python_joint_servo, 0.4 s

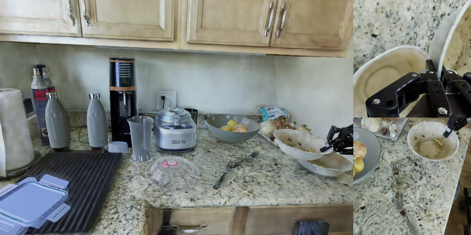R joints 22 12 -49 -145 87 137 -51, 466 -138 123, 50 39 -77, 59 50 63, 9. Camera 91 653 451, 87 -37 -32, -38 -92 4
arm.servo_j([0.391, 0.208, -0.855, -2.533, 1.525, 2.384, -0.882])
arm.gripper.move(0.009)

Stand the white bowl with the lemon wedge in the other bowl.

arm.servo_j([0.272, 0.310, -0.899, -2.438, 1.416, 2.237, -0.863])
